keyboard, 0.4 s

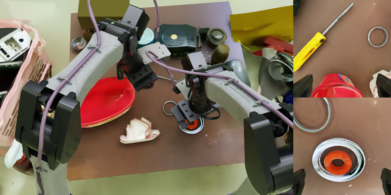R 147 806 297, -1 100 1, 87 0 49, 90. L -6 733 393, 29 95 9, 48 -7 -88, 74. Camera 852, 0 92 40, 100 -1 0

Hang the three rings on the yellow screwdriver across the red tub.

L> d4 f22 w25 i1 e15 l2 x16
